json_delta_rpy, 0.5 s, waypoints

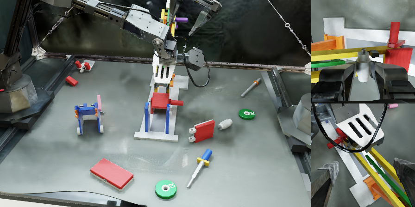R 119 -51 278, -35 45 -82, 46 85 27, 66. L 89 -5 114, 50 -1 -87, -87 0 -50, 21. Camera -745 -87 587, 82 11 -56, 13 -99 0

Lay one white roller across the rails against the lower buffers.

{"right": {"position": {"x": 0.1, "y": -0.1, "z": 0.2}, "rotation": {"roll": 0.0, "pitch": -0.1, "yaw": 0.0}, "grip": 1.00}, "left": {"position": {"x": 0.5, "y": 1.5, "z": -8.9}, "rotation": {"roll": 0.1, "pitch": -0.1, "yaw": 0.2}, "grip": 0.00}}
